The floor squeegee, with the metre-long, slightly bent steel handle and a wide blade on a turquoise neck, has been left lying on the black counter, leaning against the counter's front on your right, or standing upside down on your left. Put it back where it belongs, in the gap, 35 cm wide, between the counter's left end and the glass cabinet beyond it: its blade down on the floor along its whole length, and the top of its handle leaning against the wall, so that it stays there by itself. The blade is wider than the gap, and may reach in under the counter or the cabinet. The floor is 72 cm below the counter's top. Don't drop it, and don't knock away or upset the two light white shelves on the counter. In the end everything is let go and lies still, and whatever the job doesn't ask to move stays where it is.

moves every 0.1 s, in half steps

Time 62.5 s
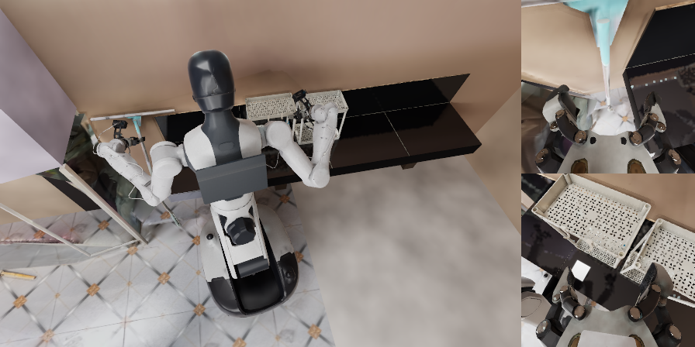C558 R543787536449558564579500562121e560788430 L312814515505558581600499495121e367803418

L494526504494498499479
L490554506485498499480
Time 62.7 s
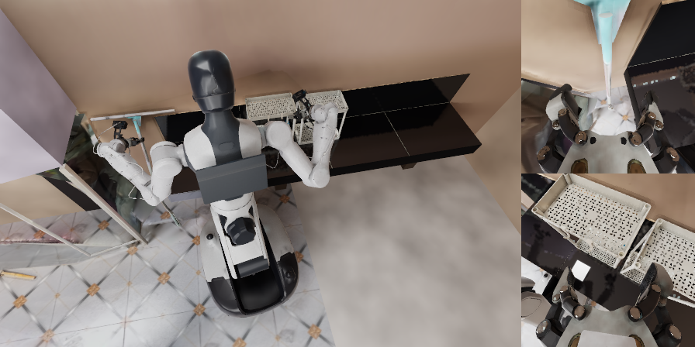C558 R543787536449558564579500562121e560788430 L311817515504561579600499496108e366803418

L488592505479498498487e478488491
L485618504474496499500e473486487
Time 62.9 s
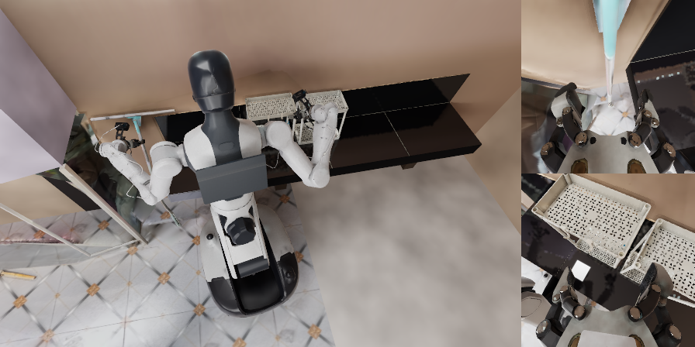C558 R543787536449558564579500562121e560788430 L309827517503566575600499498101e365802418

L489638481475496501500
L498634472481498502500
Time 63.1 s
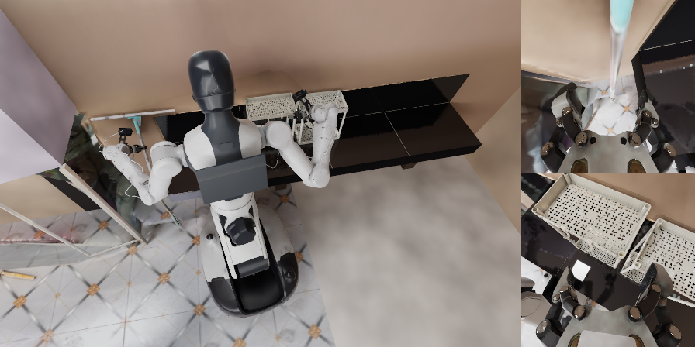C558 R543787536449558564579500562121e560788430 L307840515500572569600500499101e364801417

L504630464490498502500e501498465
L506626461496498503500e495494455
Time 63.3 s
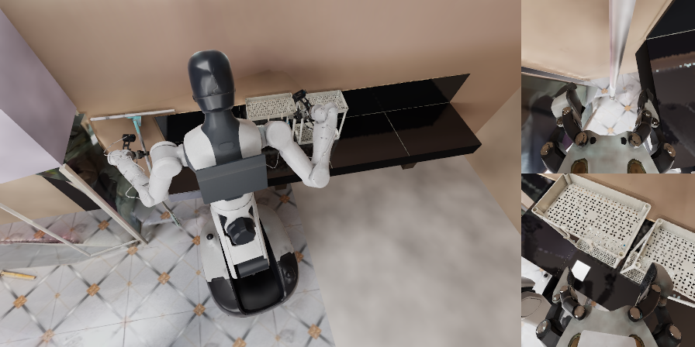C558 R543787536449558564579500562121e560788430 L308852512499573569600501500101e365801414

L507624450497496505500
L511616454502494505500
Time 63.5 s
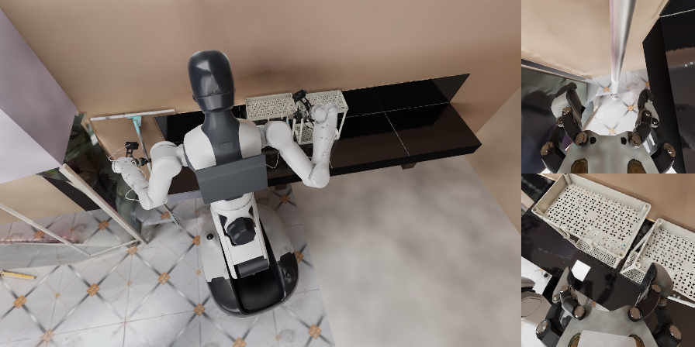C558 R543787536449558564579500562121e560788430 L307863508495572569600505502101e366802410

L518604462510486507500
L521600466516480508500e538512472
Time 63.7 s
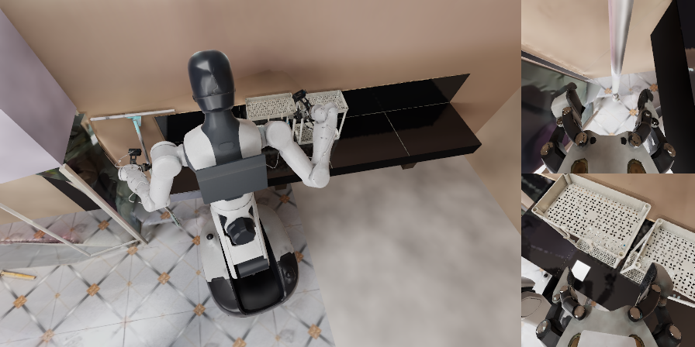C558 R543787536449558564579500562121e560788430 L308872506488567573599508509101e369803408

L523580476520474510500e545514480
L516564481520470510500
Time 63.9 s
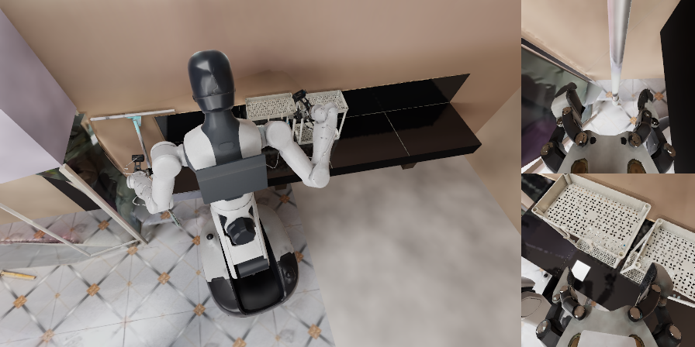C558 R543787536449558564579500562121e560788430 L309879504478561576597511520101e373804406

L509548504514478507500
L498544517507484503500
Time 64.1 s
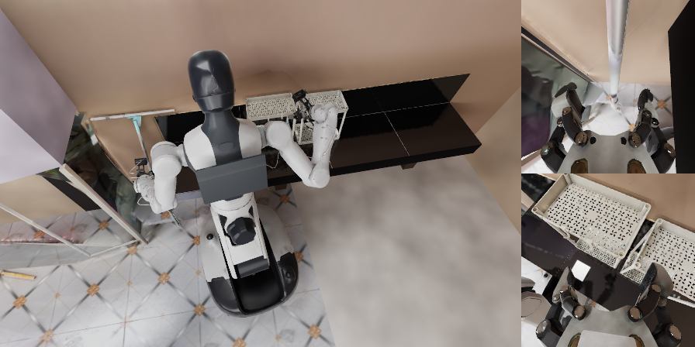C558 R543787536449558564579500562121e560788430 L309884504470557577595513527101e377805408

L495518520504492500500
L503506508
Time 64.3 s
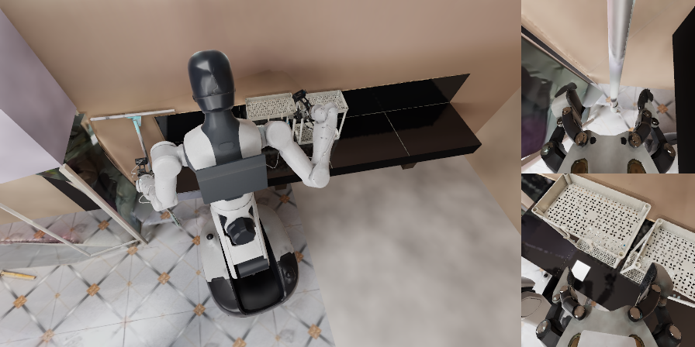C558 R543787536449558564579500562121e560788430 L309885506469556577595512529101e377806411

hold
hold
hold
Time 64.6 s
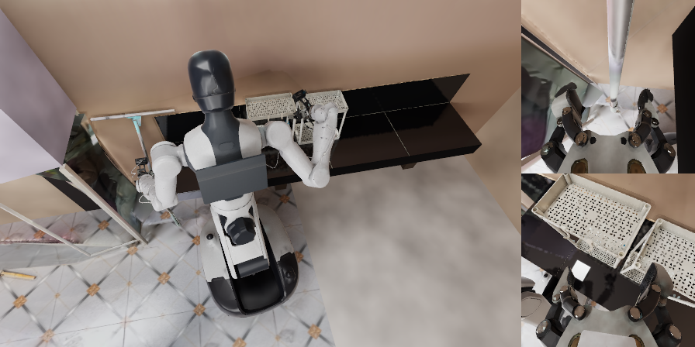C558 R543787536449558564579500562121e560788430 L309886506469556577595512529101e376806411

L503516504500498500469
L505528509500496500469
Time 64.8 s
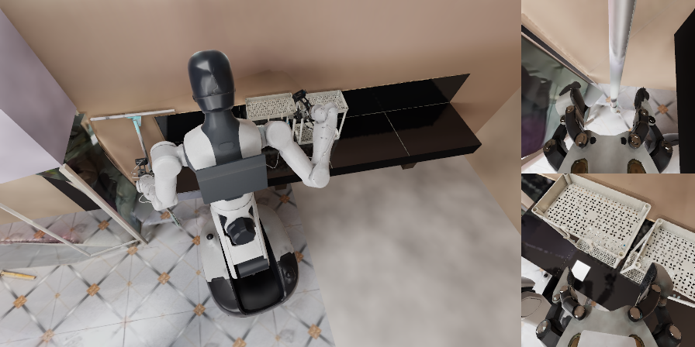C558 R543787536449558564579500562121e560788430 L309887506468556577594512531082e376806413

L503542526500496500480
L499550539
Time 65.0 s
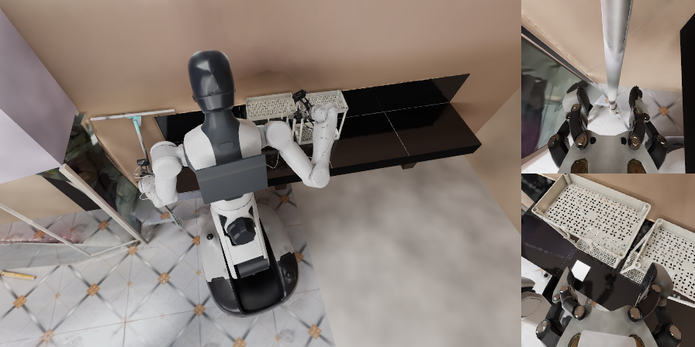C558 R543787536449558564579500562121e560788430 L309892509467555576594512532071e375806418

L494540539
L490526531
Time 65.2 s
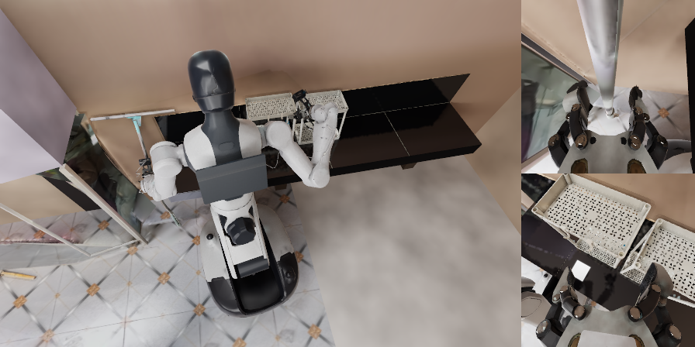C558 R543787536449558564579500562121e560788430 L309896512467555577594512532070e372805425

L488510516500498500460
L495502506500498500460
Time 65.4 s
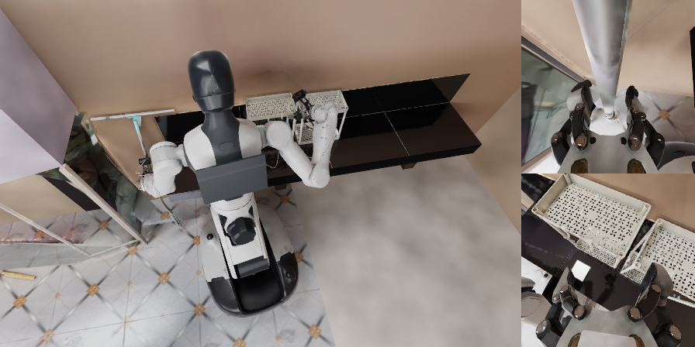C558 R543787536449558564579500562121e560788430 L308896514467555576594512532048e371804429

L498500499500500500460
L498500499500500500462
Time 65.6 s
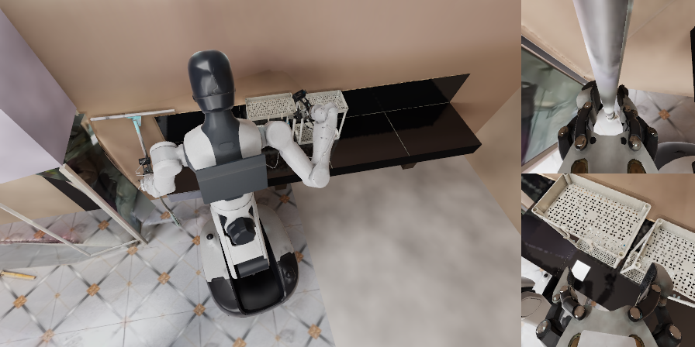C558 R543787536449558564579500562121e560788430 L308896514467555576594512532024e371804429

L498500499500500500473
L498500499500500500480
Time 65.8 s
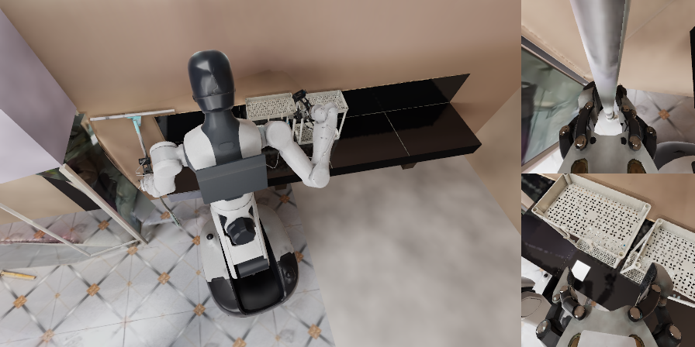C558 R543787536449558564579500562121e560788430 L308896514467555576594511532021e371804429

L498500499500500500480
L498500499500500500480
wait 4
L503492495
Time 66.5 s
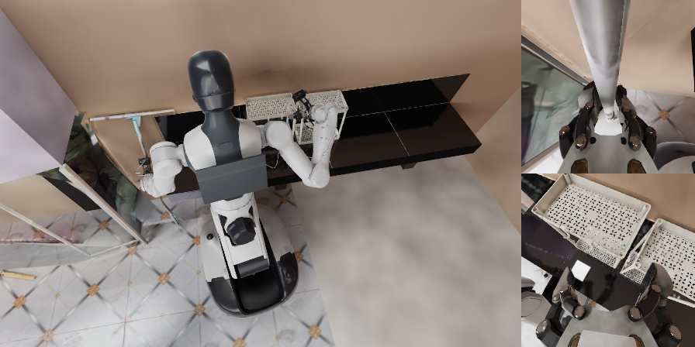C558 R543787536449558564579500562121e560788430 L308897513467556576594511532021e371804428

L506484487
L512466479
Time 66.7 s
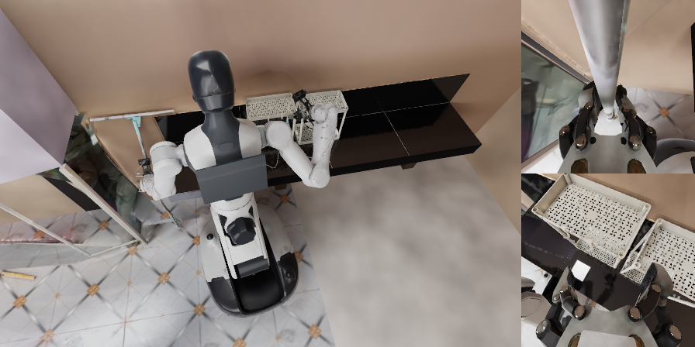C558 R543787536449558564579500562121e560788430 L309895511467557575594512532021e373805423

L518450477
L518434471505502503490
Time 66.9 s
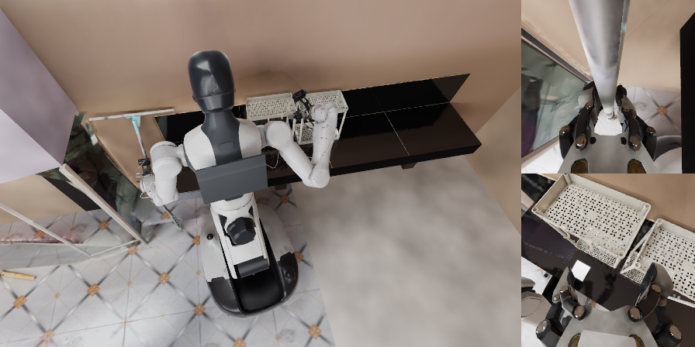C558 R543787536449558564579500562121e560788430 L311891508467557576594511532021e377806416

L518424468505502504490
L516406472506504505490
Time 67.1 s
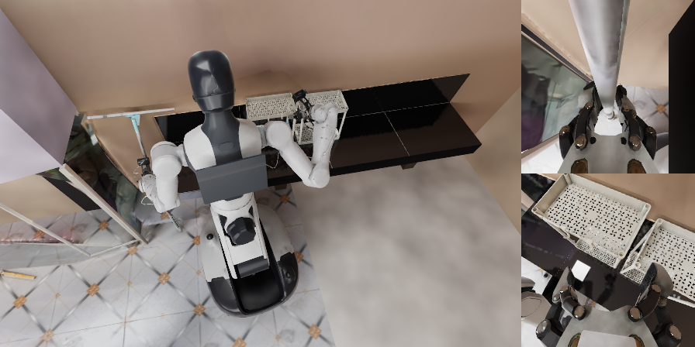C558 R543787536449558564579500562121e560788430 L313883504468556576594512531021e380806407

L518392477508508506490
L512378484508508506490
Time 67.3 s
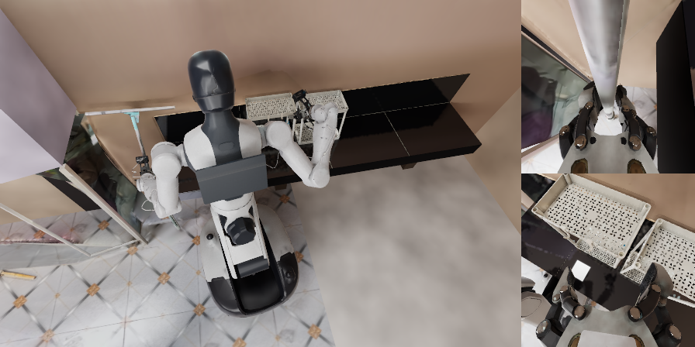C558 R543787536449558564579500562121e560788430 L315873502469554578595513528021e383805400

L511372487507508508490
L508368493509510509490
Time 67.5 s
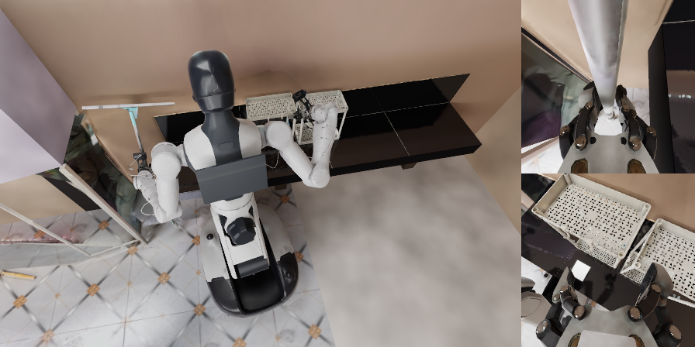C558 R543787536449558564579500562121e560788430 L316861501471552580596514526021e385803394

L507368495509510509490
L503368495509508509490
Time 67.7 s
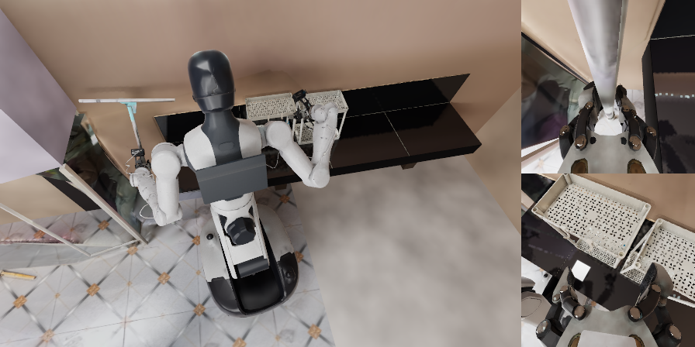C558 R543787536449558564579500562121e560788430 L317849500473550582596515523021e386802389

L502366496509508509490
L501368498509510509490
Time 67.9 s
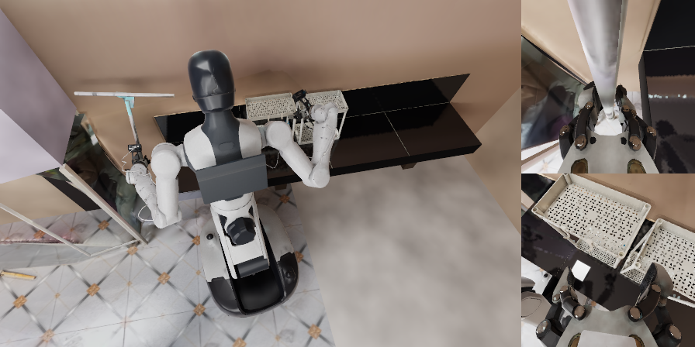C558 R543787536449558564579500562121e560788430 L318837499474547584597517520021e386800386

L499366497509510509490
L498366499507508508490
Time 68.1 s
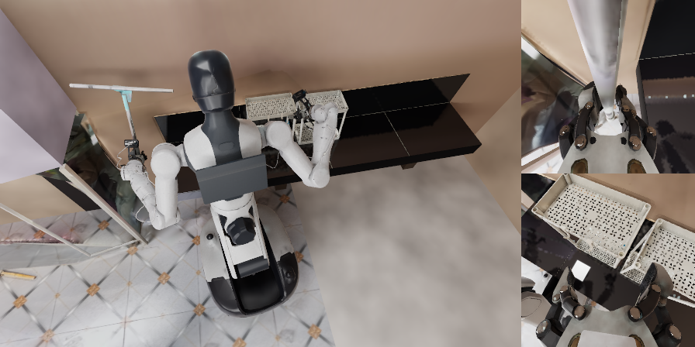C558 R543787536449558564579500562121e560788430 L318824499476545586597518517021e384798384

L499366502507508508490
L501366503510508507490
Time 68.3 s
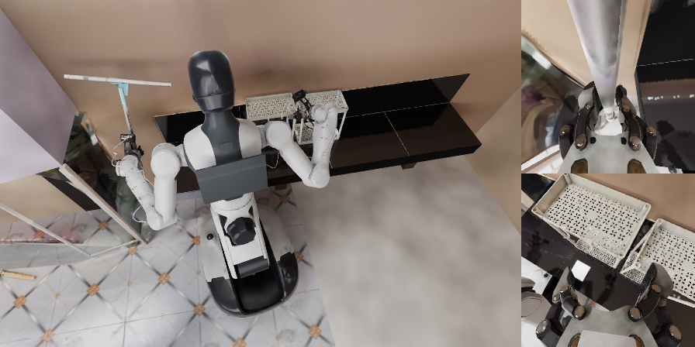C558 R543787536449558564579500562121e560788430 L318812499478543588597519515021e382797383

L499368502510508507490
L501368503507508508490
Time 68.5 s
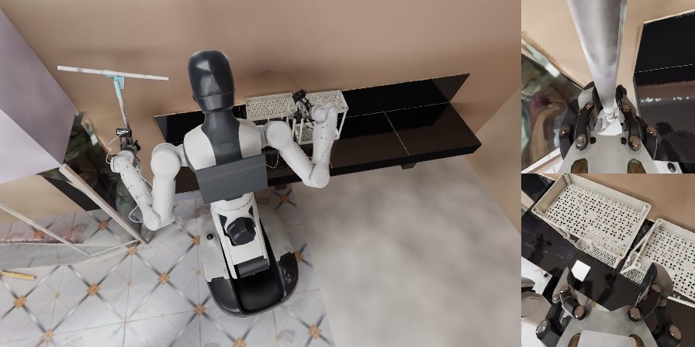C558 R543787536449558564579500562121e560788430 L318800499481541589597519513021e378796383

L500366504507508508490
L504364506509508509490
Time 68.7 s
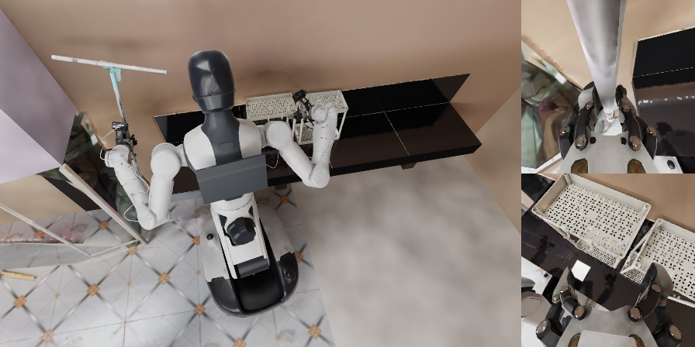C558 R543787536449558564579500562121e560788430 L319788499483539591597520510021e372794383

L502366505507506508490
L504368506507506508490e437480525
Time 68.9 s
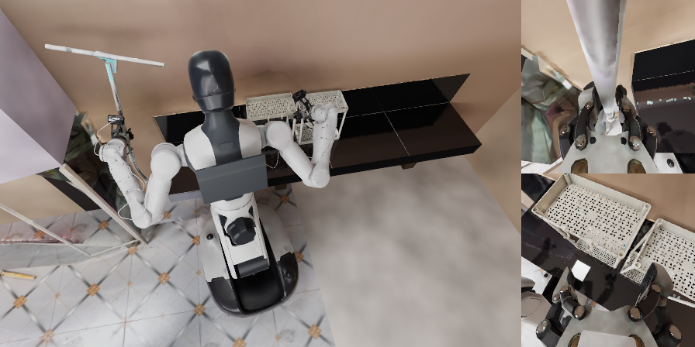C558 R543787536449558564579500562121e560788430 L319776500485537592597521508021e366791384

L505366507509506509490e434478530
L507366508510506507490
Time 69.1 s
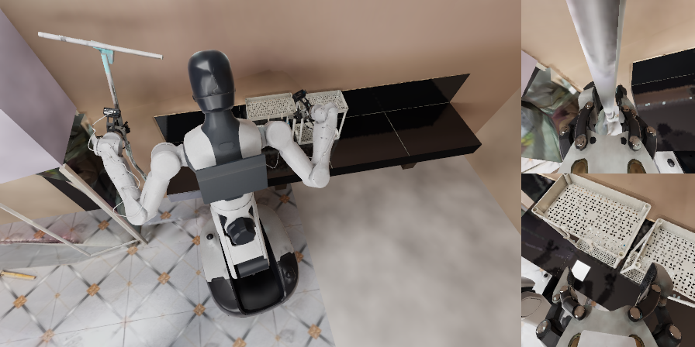C558 R543787536449558564579500562121e560788430 L320763500486535593597522506021e359789387

L510366507508506506490
L511370505508506506490
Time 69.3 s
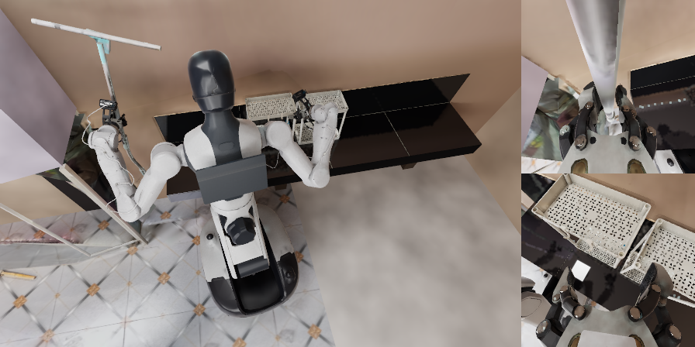C558 R543787536449558564579500562121e560788430 L321751501488533594597523504021e352784389

L509370504508504506490
L510372503506504505490
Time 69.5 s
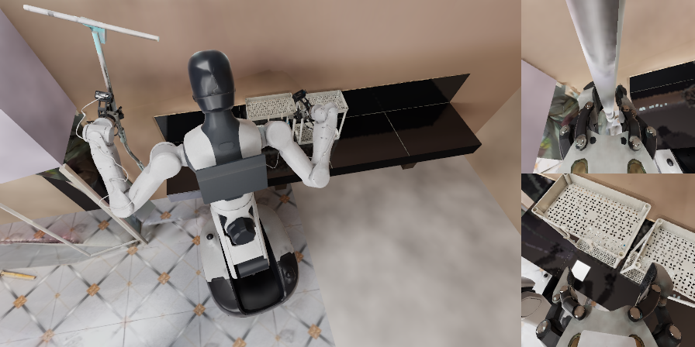C558 R543787536449558564579500562121e560788430 L323738502490531594597524502021e345778392

L513370500507504503490
L516370499508504502490
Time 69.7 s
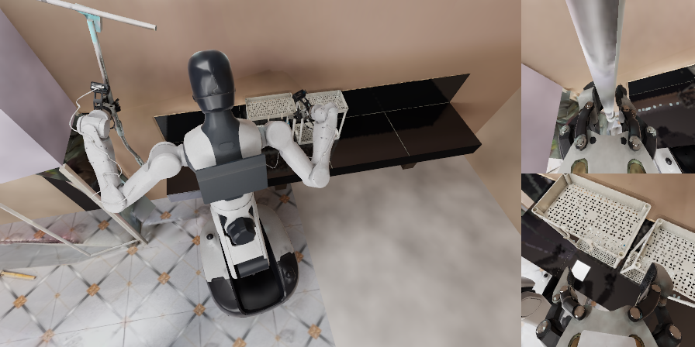C558 R543787536449558564579500562121e560788430 L325726502492530595597524501021e339770395

L521372499509506500490
L525374499508506497490
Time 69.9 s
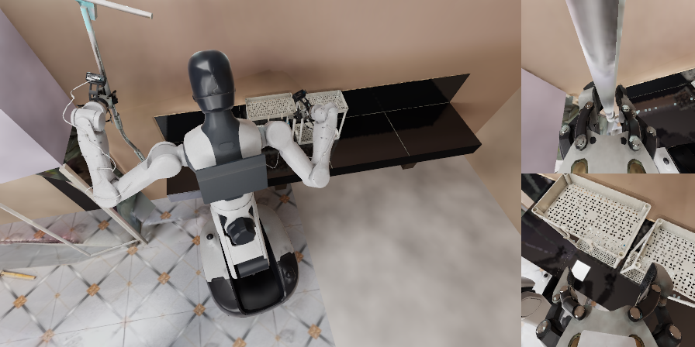C558 R543787536449558564579500562121e560788430 L327714502495528596597523499021e334761397

L530376497507506495490
L544382497509506486490
